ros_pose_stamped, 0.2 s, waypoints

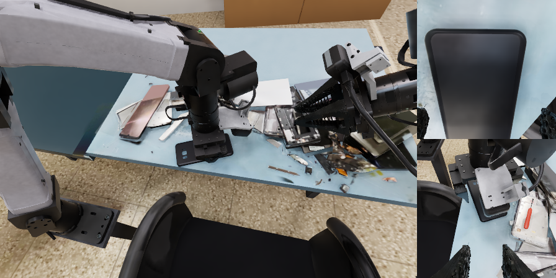R 242 -68 160, -4 88 -48, 100 4 -1, 28. L 228 116 31, -4 4 -100, -93 -38 2, 87. Camera 1 17 452, 49 21 -85, 21 -97 -12
right_pose: {position: {x: 0.2416, y: -0.0684, z: 0.1598}, orientation: {x: -0.597, y: -0.619, z: -0.348, w: 0.372}}
right_gripper: {position: 0.0276}
left_pose: {position: {x: 0.2280, y: 0.1163, z: 0.0305}, orientation: {x: -0.829, y: 0.558, z: 0.026, w: 0.006}}
left_gripper: {position: 0.0868}

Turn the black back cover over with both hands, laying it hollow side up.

right_pose: {position: {x: 0.2416, y: -0.0684, z: 0.1599}, orientation: {x: -0.598, y: -0.619, z: -0.348, w: 0.372}}
left_pose: {position: {x: 0.2370, y: 0.1114, z: 0.0104}, orientation: {x: -0.825, y: 0.565, z: 0.008, w: 0.000}}
left_gripper: {position: 0.0856}
